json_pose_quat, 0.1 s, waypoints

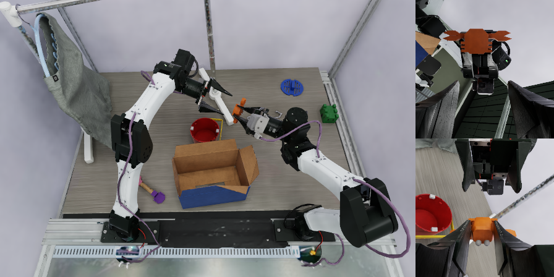R 335 -78 257, 46 89 2, 63 -35 69, 30. L 351 -30 283, -25 -92 -30, 61 -39 69, 61. Camera -175 17 950, 51 1 -86, -1 -100 -2
{"right": {"position": [0.335, -0.078, 0.257], "rotation": [0.116, -0.418, -0.559, -0.706], "gripper": 0.030}, "left": {"position": [0.351, -0.030, 0.283], "rotation": [0.515, 0.780, 0.199, -0.293], "gripper": 0.061}}

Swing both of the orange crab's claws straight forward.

{"right": {"position": [0.337, -0.080, 0.271], "rotation": [0.102, -0.403, -0.554, -0.721], "gripper": 0.000}, "left": {"position": [0.350, -0.028, 0.286], "rotation": [0.521, 0.776, 0.195, -0.297], "gripper": 0.062}}
